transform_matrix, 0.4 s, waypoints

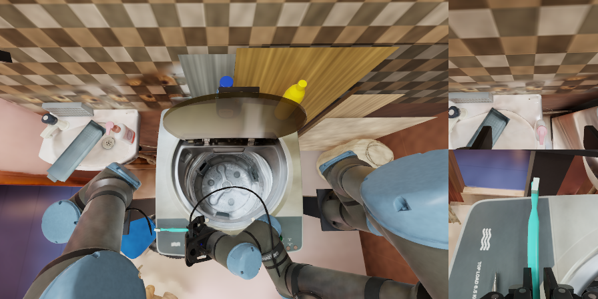R -62 134 38, 10 60 -79, 99 1 13, 15. L 369 520 424, 47 1 -88, -1 -100 -1, 88. Camera 72 9 761, 24 -1 -97, -2 -100 1
right matrix: -0.086 0.992 0.095 -0.062 0.796 0.011 0.605 0.134 0.599 0.128 -0.791 0.038; gripper: 0.015
left matrix: 0.883 -0.011 0.469 0.369 -0.017 -1.000 0.008 0.520 0.469 -0.015 -0.883 0.424; gripper: 0.088

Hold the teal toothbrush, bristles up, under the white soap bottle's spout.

right matrix: -0.134 0.989 0.062 0.065 0.669 0.044 0.742 0.118 0.731 0.141 -0.668 0.134; gripper: 0.000
